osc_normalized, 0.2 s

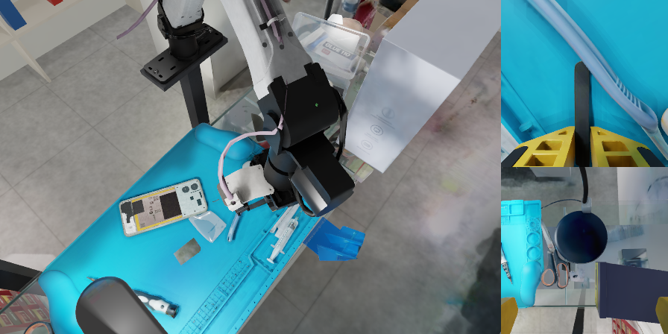R 276 -355 313, 50 0 -86, -1 -100 0, 94. L 385 158 16, -5 -10 -99, -91 42 0, 9. Camera 493 -36 560, -29 35 -89, 76 65 1

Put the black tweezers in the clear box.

[0.000, 0.000, 0.000, 0.000, 0.000, 0.000, -1.00, 0.001, 0.000, 0.057, -0.011, -0.014, 0.093, 1.00]
